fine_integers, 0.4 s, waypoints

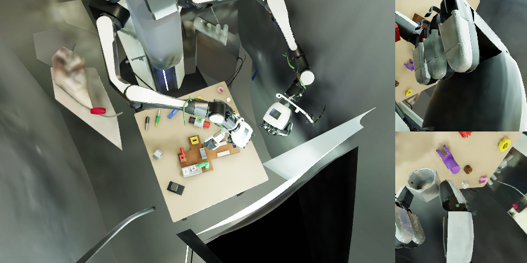R 424 153 61, -61 38 -70, -78 -48 42, 37, tips 43 104 67, 46 42 73, 22 75 5, 35 74 -9, 46 75 -28. L 517 316 122, -15 -8 -99, 39 -92 2, 15, tips 40 -94 70, 39 -52 72, 22 -73 14, 36 -74 -2, 51 -73 -16. Camera 766 -135 1452, -26 10 -96, 37 93 0
42439,15267,6112,23889,-15962,-12144,3664,4296,10422,6651,4583,4215,7286,2180,7459,518,3506,7444,-877,4619,7462,-2812,51715,31581,12175,30211,6147,-2470,1453,3972,-9376,7016,3886,-5204,7198,2197,-7319,1378,3552,-7398,-183,5050,-7315,-1603

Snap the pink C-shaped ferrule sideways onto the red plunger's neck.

42700,17206,4668,22336,-16884,-12589,2136,4297,10428,6651,4583,4206,7289,2180,7459,518,3506,7444,-877,4619,7462,-2812,51716,31588,12174,30222,6166,-2460,235,3972,-9391,7021,3886,-5201,7200,2196,-7319,1377,3552,-7398,-183,5050,-7315,-1603
